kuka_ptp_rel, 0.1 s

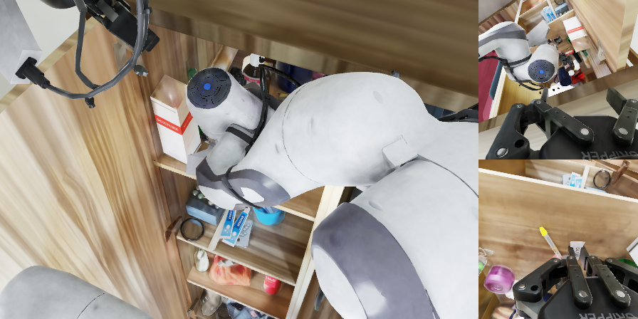R joints 68 13 -27 -130 -26 153 63, 466 135 32, 37 -6 -93, 0 100 -7, 14. L joints -13 -62 12 -131 1 102 31, 315 240 468, 49 -20 -85, 56 82 14, 88. Camera -105 6 835, 56 13 -82, 22 -98 0

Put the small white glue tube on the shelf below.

R: GRIP(0.3)
